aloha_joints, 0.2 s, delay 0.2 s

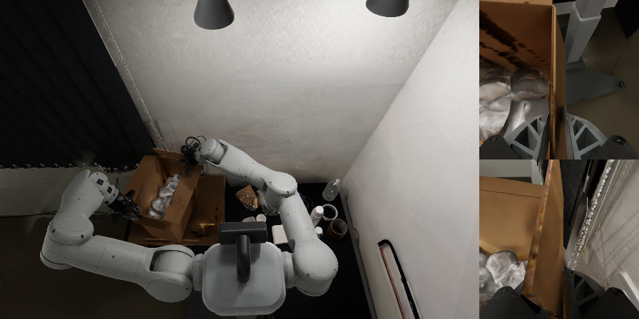R joints -14 -97 6 -46 53 30 24, 543 288 362, 27 73 -63, 96 -27 10, 6. L joints 112 28 -73 -84 -49 -38 -74, 269 427 350, -19 -44 -88, -96 26 8, 12. Camera -140 -7 1421, 54 1 -84, -2 -100 -3
[1.961, 0.491, -1.279, -1.462, -0.854, -0.664, -1.287, 0.14, -0.247, -1.698, 0.105, -0.808, 0.921, 0.522, 0.425, 0.07]

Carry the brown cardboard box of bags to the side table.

[1.867, 0.582, -1.197, -1.500, -0.941, -0.688, -1.318, 0.07, -0.204, -1.657, 0.141, -0.896, 0.945, 0.584, 0.408, 0.00]
